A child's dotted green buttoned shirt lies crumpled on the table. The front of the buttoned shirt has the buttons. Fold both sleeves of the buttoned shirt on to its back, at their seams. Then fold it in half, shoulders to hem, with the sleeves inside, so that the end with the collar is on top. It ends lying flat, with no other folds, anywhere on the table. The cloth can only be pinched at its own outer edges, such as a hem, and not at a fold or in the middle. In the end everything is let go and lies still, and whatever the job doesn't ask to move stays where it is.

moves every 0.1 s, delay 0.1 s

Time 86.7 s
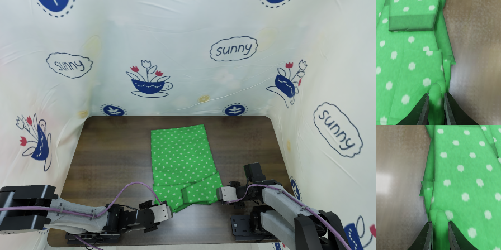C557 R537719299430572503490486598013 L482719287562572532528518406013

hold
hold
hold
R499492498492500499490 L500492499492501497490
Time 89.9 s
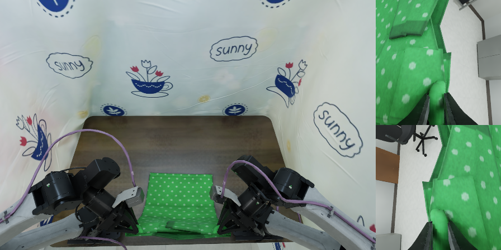C557 R524660263433551446504575566013 L468661263570554452507429430012

R498501496497499503490 L502502490492504495490
R498497497499499503490 L502499491494504495490
R498495498500499503490 L502496493495504495490
R498495499 L501496493495504496490
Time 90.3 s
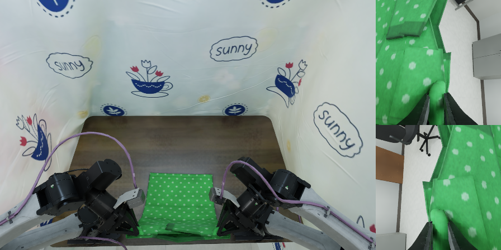C557 R524662262433549445503577564012 L468662263570552451507426433012

R498496499 L501497493495503496490
R499496499 L501497493496503496490
R499496499 L501498494497503497490
R499497499 L500497496498502498490
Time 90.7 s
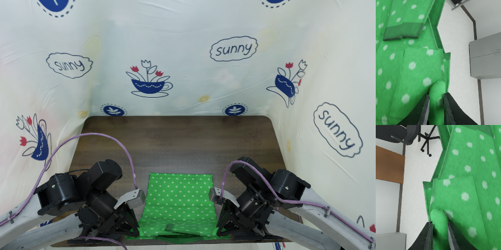C557 R524661262432548444502577564012 L469662262570549448505425434012

R499498499 L500498497
hold
hold
hold
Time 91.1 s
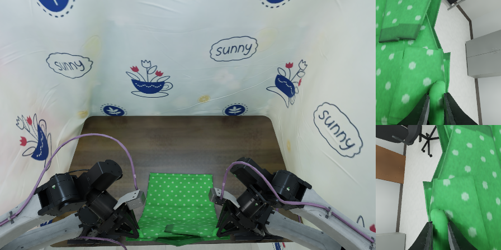C557 R524661261432548444501576564012 L469661261570547446502424436012

hold
hold
R500506513501501500490 L499507514501501501490
R500511525502501499490 L499512528502503501490
R500515532503501498490 L498516536503504502490
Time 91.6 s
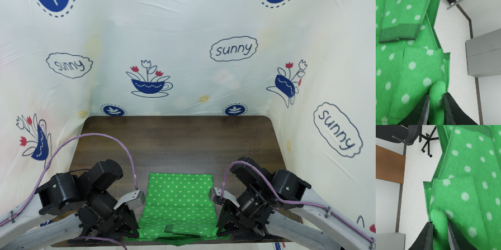C557 R523661263431548445502576565012 L469662263570548447503424435012

R501516531504497499490 L497514536504508500490
R504514528506495501490 L494510531506511497490
R505513528507495501490 L493507529506511497490
R506514531507495501490 L494508530505510497490
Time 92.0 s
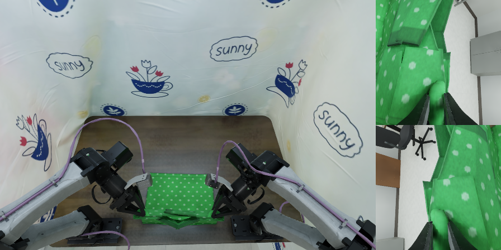C557 R522667276431550448507576565012 L470670277567551446506424435012

R506517532506494499490 L494511532504509499490
R507517531506493498490 L493513532503507501490
R508520531504493498490 L493516532501507502490
R508523531501493498490 L493519531500507503490
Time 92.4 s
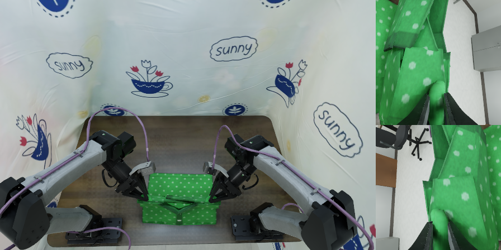C557 R521673289432552448506574567012 L471675291565551444500426433012

R509523528499493497490 L493519529498506504490
R508526526496493497490 L493522527496506504490
R508527525494493498490 L493524526495506504490
R508528523493493498490 L493525524493506504490
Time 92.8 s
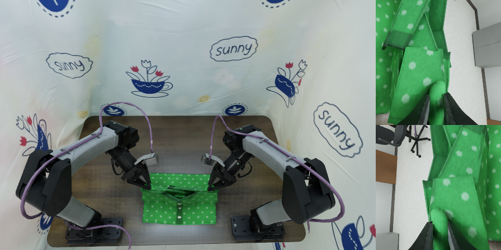C557 R522681299434551445505576565012 L471682300563551441499425434012

R508530523492493498490 L493527523492505503490
R508531522491494499490 L493528523492504503490
R508527519492495499490 L492525520492504503490
R509528517491495499490 L493525520492503502490
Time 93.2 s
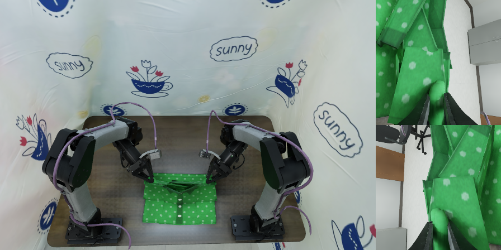C557 R522691308436546439504582558012 L471692309561547436498421439012

R508525515492496500490 L493524519493503502490
R508523514492496500490 L493522516492503502490
R508515506493497499490 L492514510493503502490
R508511504494496499490 L492511507494502502490
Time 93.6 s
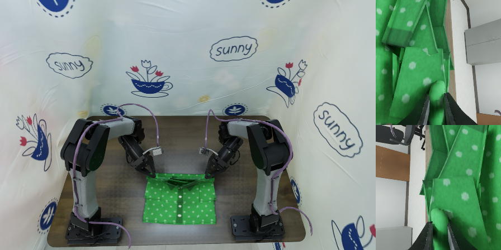C557 R522700315436542436502585553012 L472701316561544434498418443012

R508509502494496499490 L492508505494502503490
R508510503493497498490 L492508505494502503490
R509509500492497498490 L492508504494502503490
R509506498492497497490 L492507503494502503490
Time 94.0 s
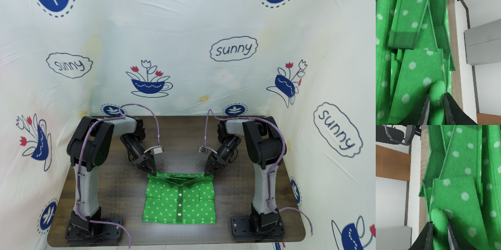C557 R522704319436541435501585552012 L472704320561543434497418443012

R508505498492497498490 L492506502494502503490
R509504497492497498490 L492506502494502503490
R509505497492497497490 L491506502494502503490
R509503495491497497490 L491505501494502504490
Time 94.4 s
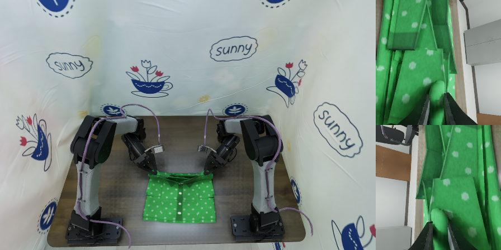C557 R522707321435540435500585552012 L472707322561543434497418444012

R509500493492497497490 L491503499494502504490
R509499491492497497490 L491501497494502504490
R509499491493497497490 L492500496494502504490
R509499491493497497490 L492500496494502503490
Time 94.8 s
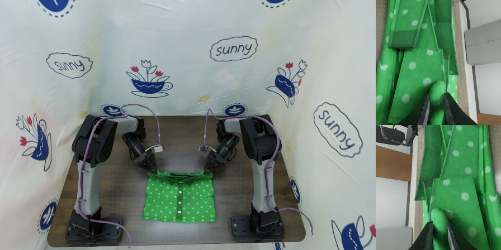C557 R522707322436540435500586551012 L472707322561543434497418443012

R509499491493497497490 L492500496494502503490
R508499492493497497490 L492499495494502503490
R506499493495498498490 L493497494494502503490
R504499495497498498490 L496497495496501502490
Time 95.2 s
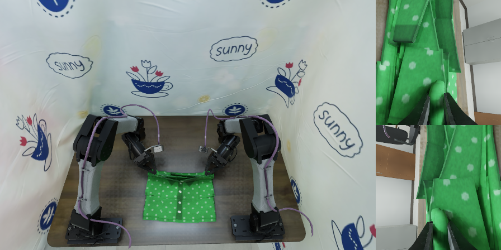C557 R524707321437537432501588548012 L470708322560542432497416446012

R502499497 L498498497497501502490
R501500498 L499498498
hold
hold
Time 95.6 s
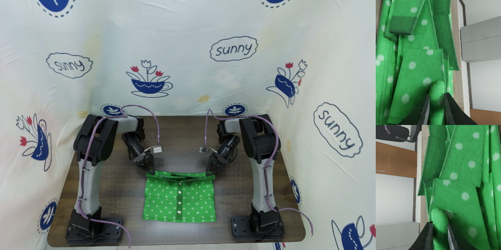C557 R524707320438537431501589546012 L469708321558542430498415448012

hold
hold
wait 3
R500500500500500500516 L501500500500499499516
R500500500499500500516 L501500500500499500516
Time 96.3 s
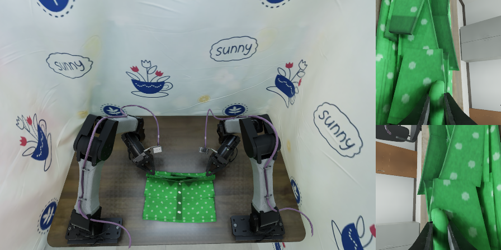C557 R525707320438537431501589546013 L469708321558542430498415448013

R500500500499501500514 L501500500500499500514
hold
hold
hold
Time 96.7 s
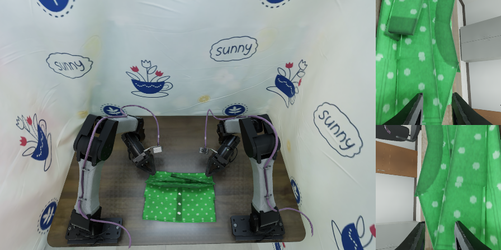C557 R525707320439537430502589546027 L469708321558542430499414448027

R508494511506502500500 L492494511506498499500
R518488522512503500500 L483488522512496499500
R523485528516504500500 L478485528516495500500
R518470527521503500500 L479467528523495500500
